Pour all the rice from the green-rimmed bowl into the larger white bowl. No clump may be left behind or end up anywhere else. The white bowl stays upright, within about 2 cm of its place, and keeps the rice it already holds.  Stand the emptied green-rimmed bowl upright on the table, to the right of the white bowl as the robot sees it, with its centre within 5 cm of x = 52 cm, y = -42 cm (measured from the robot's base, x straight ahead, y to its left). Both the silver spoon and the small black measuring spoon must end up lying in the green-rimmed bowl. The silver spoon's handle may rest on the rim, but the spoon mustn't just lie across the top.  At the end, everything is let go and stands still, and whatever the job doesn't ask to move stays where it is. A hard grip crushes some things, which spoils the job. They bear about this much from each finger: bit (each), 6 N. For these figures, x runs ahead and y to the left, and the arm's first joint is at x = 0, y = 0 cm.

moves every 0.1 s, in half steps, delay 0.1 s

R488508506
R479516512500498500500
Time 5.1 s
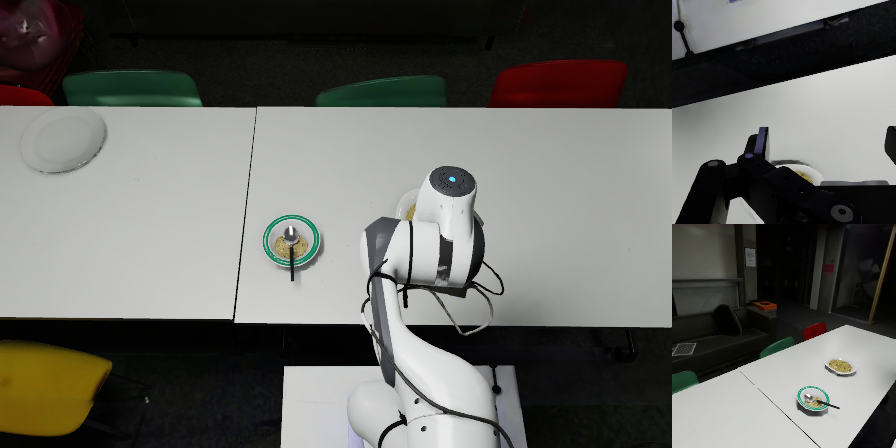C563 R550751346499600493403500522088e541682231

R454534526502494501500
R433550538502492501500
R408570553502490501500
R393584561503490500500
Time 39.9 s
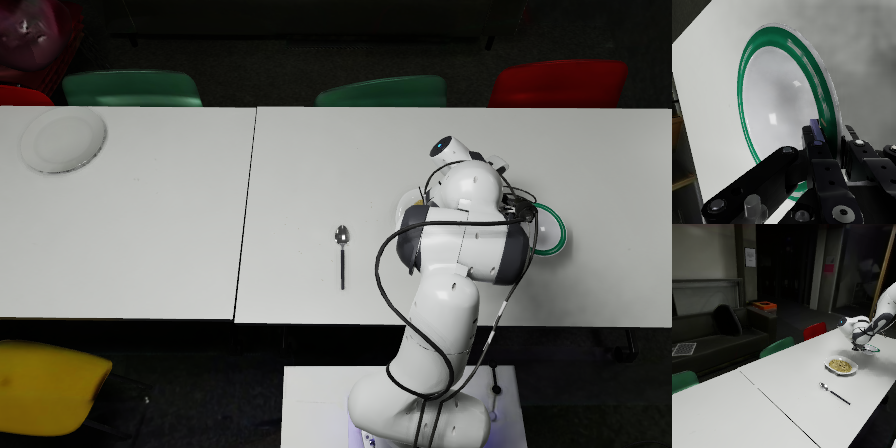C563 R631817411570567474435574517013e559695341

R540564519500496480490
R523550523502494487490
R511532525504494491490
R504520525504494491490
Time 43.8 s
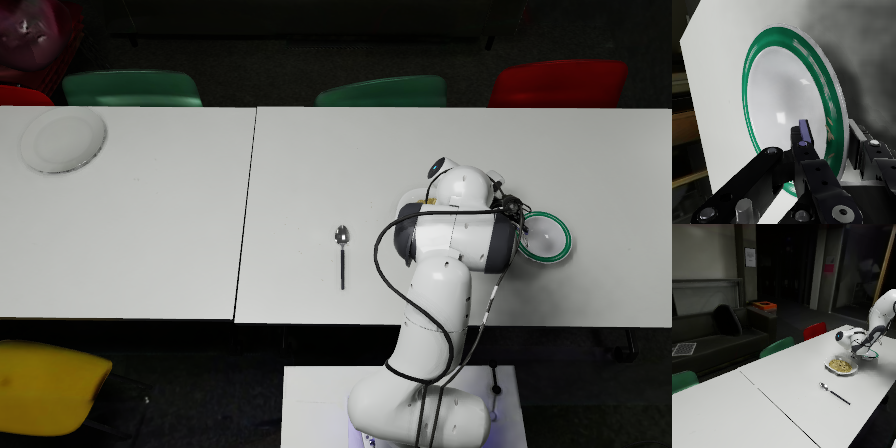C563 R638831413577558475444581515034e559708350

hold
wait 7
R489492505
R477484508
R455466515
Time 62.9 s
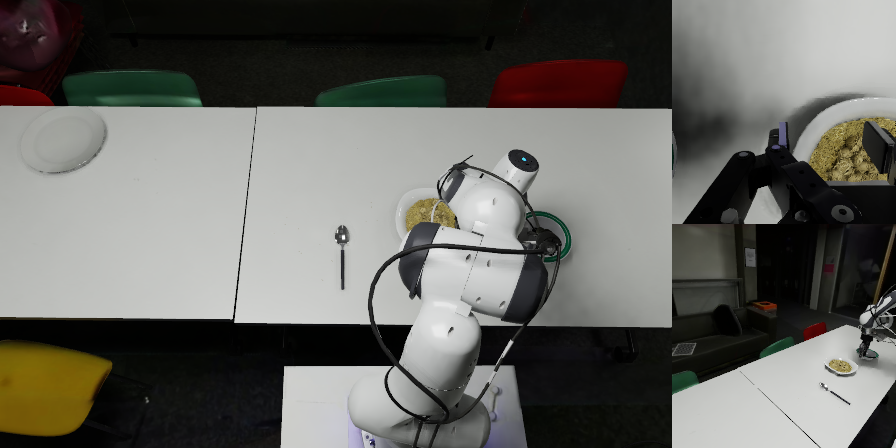C563 R593815400489599494401489497060e556678321

R340492459507504487500
R343494462507504487500
R344494465507506487500
R344494467507506487500
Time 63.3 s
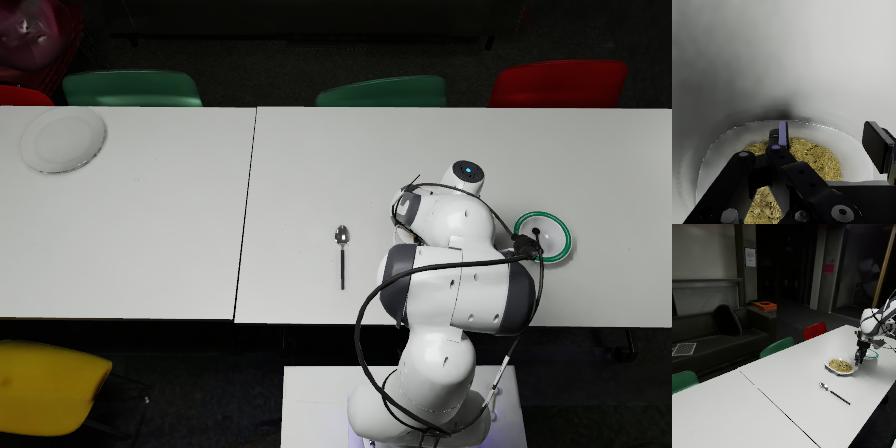C563 R566816393493600495400493496060e549672312

R344496470508506489500
R344500474508506489500
R347514477510506490500
R349526478509506491500
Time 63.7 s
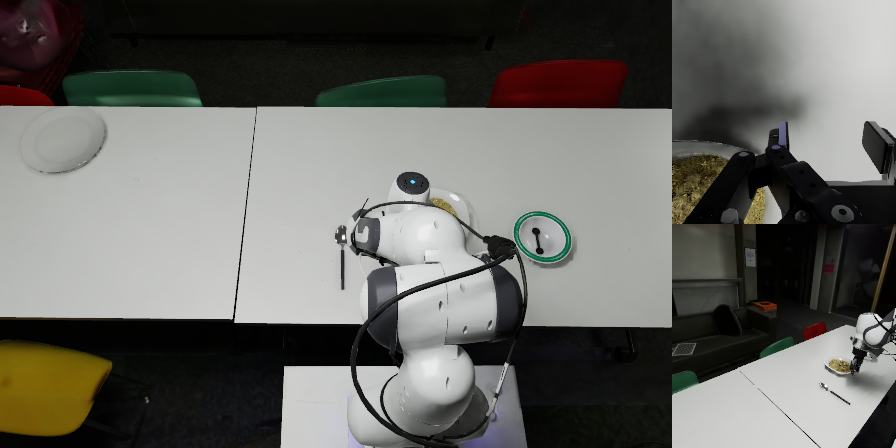C563 R540816387497600497400497497060e543670306

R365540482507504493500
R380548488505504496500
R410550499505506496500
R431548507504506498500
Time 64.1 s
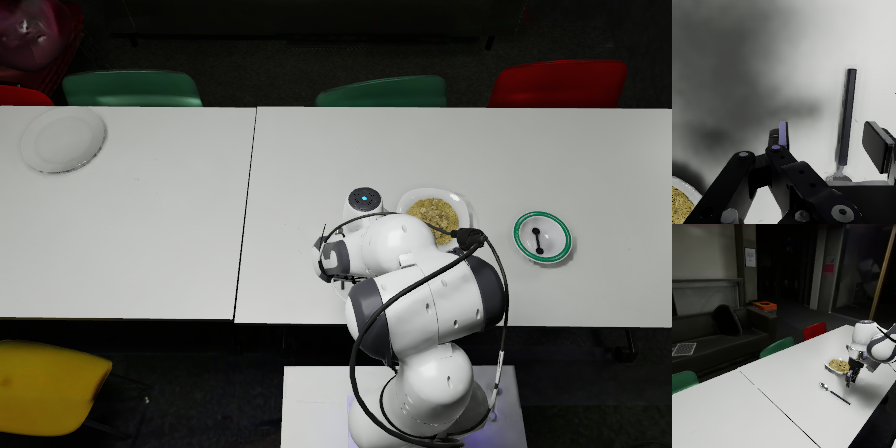C563 R518820381499600498400499496060e538670307

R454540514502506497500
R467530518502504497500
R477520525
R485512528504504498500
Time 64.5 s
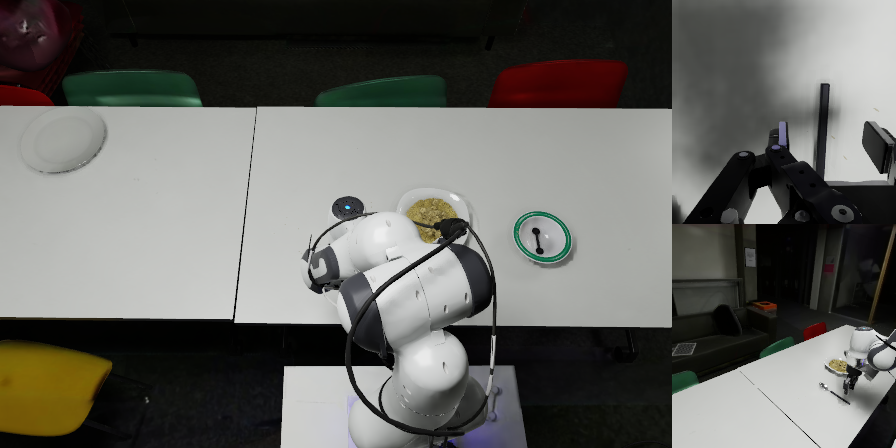C563 R512825379499600498400499497060e535672310

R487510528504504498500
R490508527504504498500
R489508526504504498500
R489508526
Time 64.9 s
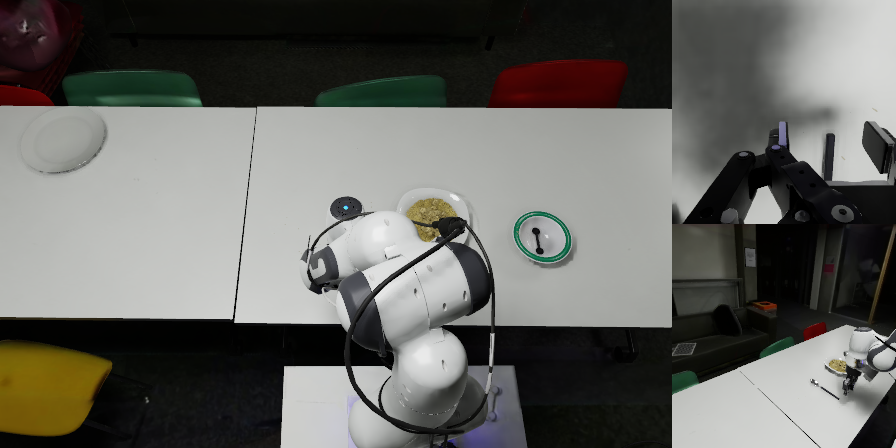C563 R511826380500600498400500497060e535672311

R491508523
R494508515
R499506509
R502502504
